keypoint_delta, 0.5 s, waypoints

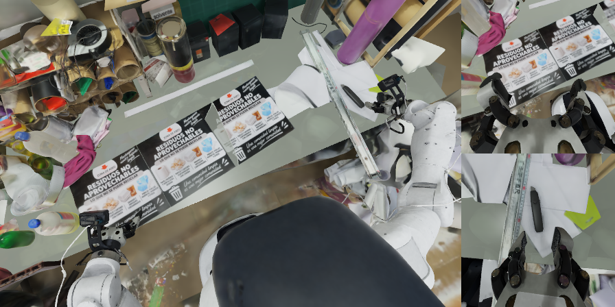R 582 916 470, -32 72 61, 88 0 47, 53. L -356 816 21, -10 59 80, 99 2 12, 120. Camera 991, 0 97 26, 100 0 0

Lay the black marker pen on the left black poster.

R489549515505499506498499499
